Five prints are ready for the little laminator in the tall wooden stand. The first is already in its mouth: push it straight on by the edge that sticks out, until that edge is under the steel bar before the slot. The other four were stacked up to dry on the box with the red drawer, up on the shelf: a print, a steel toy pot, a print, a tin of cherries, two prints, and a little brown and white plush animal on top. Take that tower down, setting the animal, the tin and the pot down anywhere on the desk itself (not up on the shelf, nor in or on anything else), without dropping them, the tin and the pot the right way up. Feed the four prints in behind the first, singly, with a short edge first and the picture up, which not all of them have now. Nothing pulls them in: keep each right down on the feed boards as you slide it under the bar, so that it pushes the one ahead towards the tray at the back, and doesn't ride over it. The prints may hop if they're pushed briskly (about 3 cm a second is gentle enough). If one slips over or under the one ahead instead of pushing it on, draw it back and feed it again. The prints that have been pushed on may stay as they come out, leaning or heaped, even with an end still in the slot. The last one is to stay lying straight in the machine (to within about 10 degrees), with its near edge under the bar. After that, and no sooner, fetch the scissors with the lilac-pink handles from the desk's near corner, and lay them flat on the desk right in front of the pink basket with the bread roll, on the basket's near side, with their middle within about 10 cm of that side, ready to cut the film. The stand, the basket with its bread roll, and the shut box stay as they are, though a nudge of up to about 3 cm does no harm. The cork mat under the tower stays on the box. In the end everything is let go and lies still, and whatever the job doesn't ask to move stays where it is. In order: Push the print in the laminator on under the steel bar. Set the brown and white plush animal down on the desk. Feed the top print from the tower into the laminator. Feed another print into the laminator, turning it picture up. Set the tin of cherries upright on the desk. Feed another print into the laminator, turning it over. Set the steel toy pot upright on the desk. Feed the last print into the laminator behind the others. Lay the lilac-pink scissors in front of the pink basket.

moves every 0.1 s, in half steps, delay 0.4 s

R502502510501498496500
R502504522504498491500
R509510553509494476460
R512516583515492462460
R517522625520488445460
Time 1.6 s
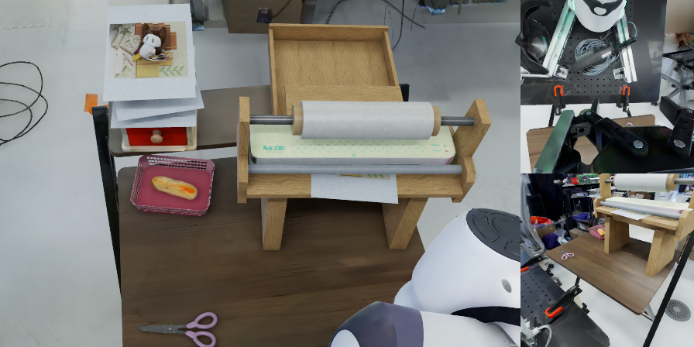C557 R539681280484596476403480487088e555589179

R519526657523484432460
R521532686525482422460
R520536702526482417460
R519540708528482417460
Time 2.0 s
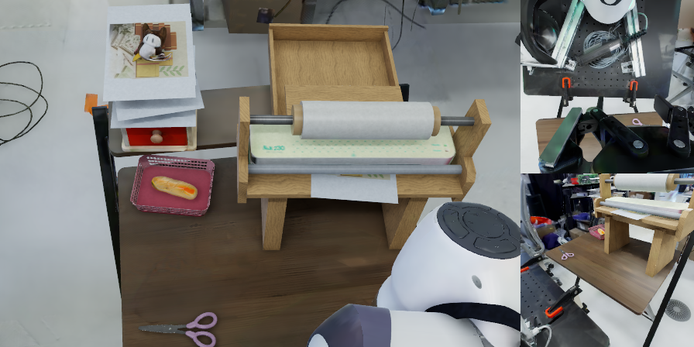C557 R540683286495598482402491483070e554587183

R518544713529482421463
R515548699530476427473
R515552689531472431483
R518560662532458435492
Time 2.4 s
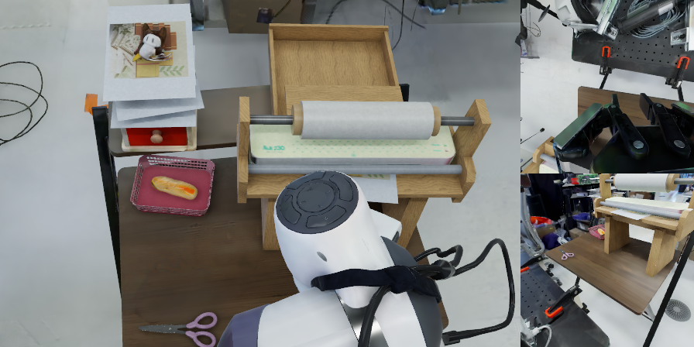C557 R544686306530595496407529476037e548581198

R521564638532450435500
R526568611534436436500
R527570593534426436500
R527572576534420436500
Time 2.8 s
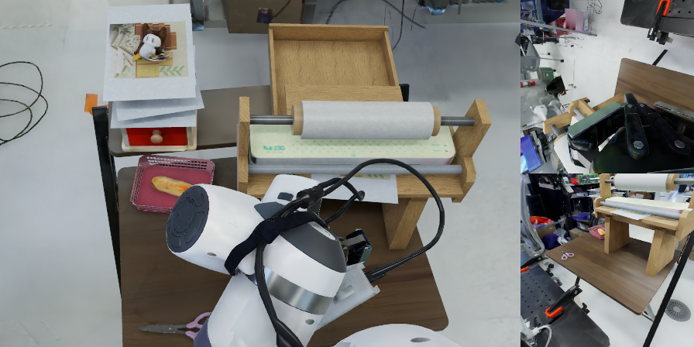C557 R548692336569569521436572472000e543580229

R527572566532418437500
R521566555528426446500
R514562548526434454500
R505544536520452467500
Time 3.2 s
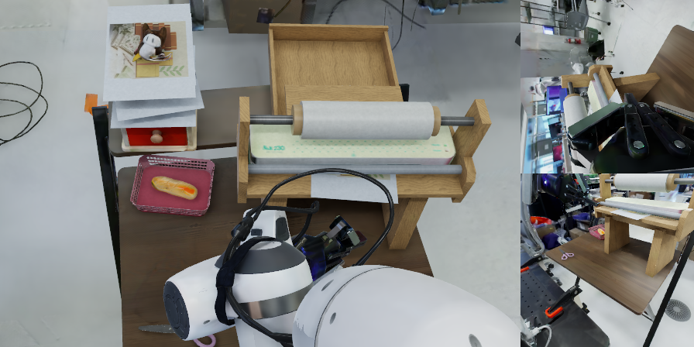C557 R553702354575537555476592470000e543586250

R499528527516466476500
R493510516510480488500
R490496510507488495500
R489488508506492499500
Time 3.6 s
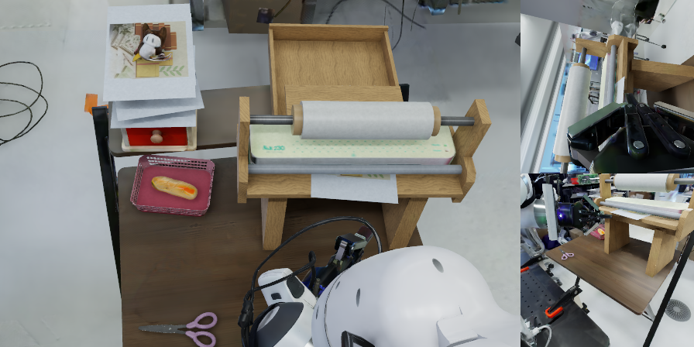C557 R559713362555509583514597481000e545594266

R491484508506496501500
R495486505506496501500
R499486504
R501490504
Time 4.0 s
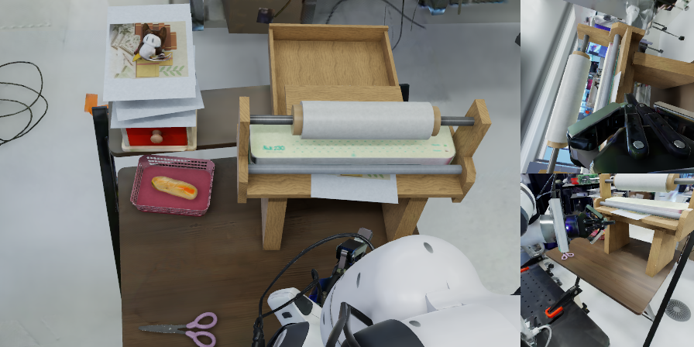C557 R559717364546502589523596485000e546600273

R500492502
R500496500
hold
hold
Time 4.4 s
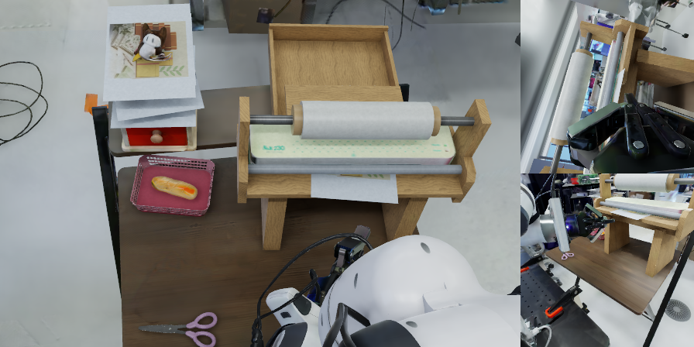C557 R558716364545501589523596488000e545600273

hold
hold
hold
hold
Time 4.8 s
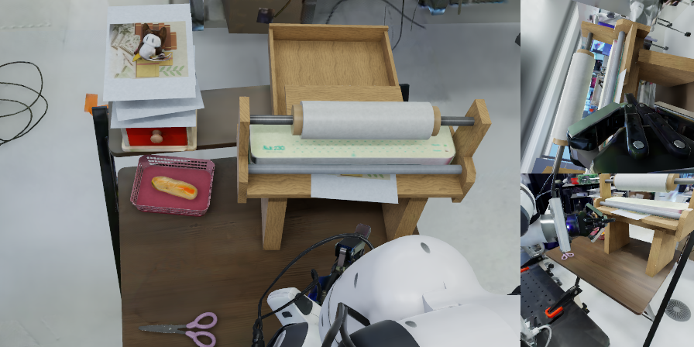C557 R558715365545500590523597489000e545600273

hold
R501500504497498495500
R502500512494494489500
R502504528489486474500
R502510542482480461500
R503514546480480459500
R501520549480482463500
R499520547485490474500
R494520544489494484500e487514515
R492522540490498492500e481516516
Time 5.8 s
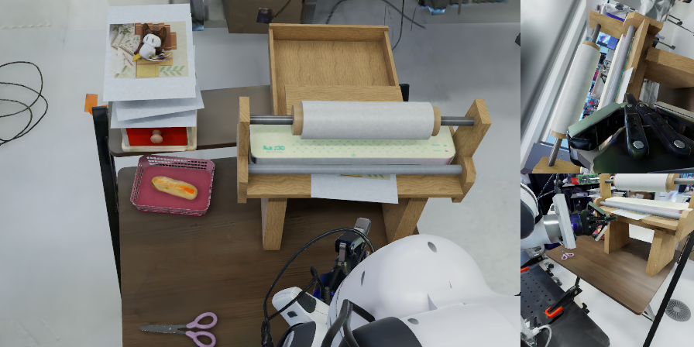C557 R558714368537498593535593488000e546600273

R489524539493498493500
R491524536493500495500
R499526535493502495500
R503526534493502495500
